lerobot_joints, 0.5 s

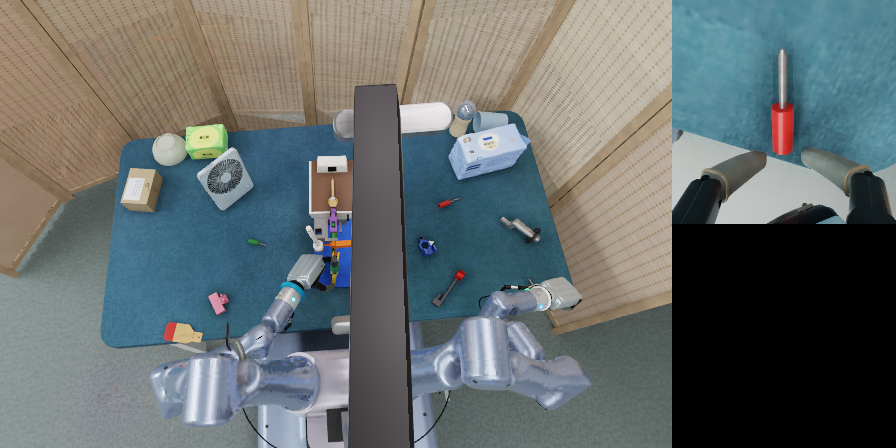R joints -11 -102 61 -92 156 -80 97, 176 -598 20, -13 -5 -99, 38 -92 0, 25, tips 3 75 131, 5 124 138, -7 87 84, -25 86 81, -44 91 80. L joints -4 -114 -26 -100 -115 -33 230, 278 11 51, -15 -68 -71, 97 -23 1, 34, tips -1 66 136, 1 123 144, 11 83 87, 29 84 82, 48 90 80. Camera -38 22 1253, 37 -2 -93, -8 -100 -1
{"right_j1.pos": -11.2, "right_j2.pos": -102.4, "right_j3.pos": 60.7, "right_j4.pos": -91.8, "right_j5.pos": 156.3, "right_j6.pos": -79.9, "right_j7.pos": 96.5, "right_grip.pos": 25, "right_thumb_x.pos": 3.0, "right_thumb_y.pos": 74.7, "right_thumb_z.pos": 130.8, "right_index_x.pos": 5.2, "right_index_y.pos": 123.5, "right_index_z.pos": 137.8, "right_middle_x.pos": -6.9, "right_middle_y.pos": 86.8, "right_middle_z.pos": 83.8, "right_ring_x.pos": -25.1, "right_ring_y.pos": 86.2, "right_ring_z.pos": 80.7, "right_little_x.pos": -44.3, "right_little_y.pos": 91.0, "right_little_z.pos": 80.2, "left_j1.pos": -4.1, "left_j2.pos": -113.8, "left_j3.pos": -25.8, "left_j4.pos": -100.0, "left_j5.pos": -114.6, "left_j6.pos": -33.2, "left_j7.pos": 229.8, "left_grip.pos": 35, "left_thumb_x.pos": -1.2, "left_thumb_y.pos": 65.5, "left_thumb_z.pos": 136.4, "left_index_x.pos": 0.9, "left_index_y.pos": 122.6, "left_index_z.pos": 144.1, "left_middle_x.pos": 11.1, "left_middle_y.pos": 82.8, "left_middle_z.pos": 87.1, "left_ring_x.pos": 29.0, "left_ring_y.pos": 83.6, "left_ring_z.pos": 82.3, "left_little_x.pos": 47.7, "left_little_y.pos": 89.6, "left_little_z.pos": 80.0}

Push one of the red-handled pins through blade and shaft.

{"right_j1.pos": -11.2, "right_j2.pos": -105.0, "right_j3.pos": 61.4, "right_j4.pos": -88.4, "right_j5.pos": 154.0, "right_j6.pos": -77.6, "right_j7.pos": 96.6, "right_grip.pos": 31, "right_thumb_x.pos": 3.0, "right_thumb_y.pos": 75.0, "right_thumb_z.pos": 130.8, "right_index_x.pos": 5.2, "right_index_y.pos": 123.4, "right_index_z.pos": 137.8, "right_middle_x.pos": -6.9, "right_middle_y.pos": 86.8, "right_middle_z.pos": 83.7, "right_ring_x.pos": -25.1, "right_ring_y.pos": 86.2, "right_ring_z.pos": 80.7, "right_little_x.pos": -44.3, "right_little_y.pos": 91.0, "right_little_z.pos": 80.2, "left_j1.pos": -4.1, "left_j2.pos": -113.8, "left_j3.pos": -25.8, "left_j4.pos": -100.0, "left_j5.pos": -114.6, "left_j6.pos": -33.2, "left_j7.pos": 229.8, "left_grip.pos": 0, "left_thumb_x.pos": -1.2, "left_thumb_y.pos": 65.3, "left_thumb_z.pos": 136.5, "left_index_x.pos": 0.9, "left_index_y.pos": 122.3, "left_index_z.pos": 144.0, "left_middle_x.pos": 11.1, "left_middle_y.pos": 82.8, "left_middle_z.pos": 87.0, "left_ring_x.pos": 29.0, "left_ring_y.pos": 83.6, "left_ring_z.pos": 82.3, "left_little_x.pos": 47.7, "left_little_y.pos": 89.6, "left_little_z.pos": 80.0}
